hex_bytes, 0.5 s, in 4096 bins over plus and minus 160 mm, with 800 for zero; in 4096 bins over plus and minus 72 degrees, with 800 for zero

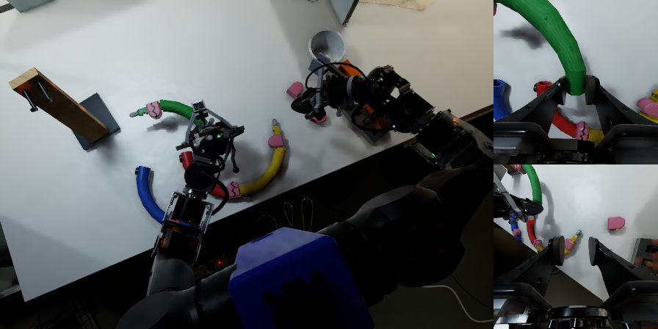R 131 772 275, -64 76 12, 62 41 67, 40. L -99 862 214, -15 94 31, 95 5 32, 30. Camera 919, 0 99 16, 100 0 0

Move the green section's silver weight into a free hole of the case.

80080080080080080086C8AC8707EE833A24B99FFF
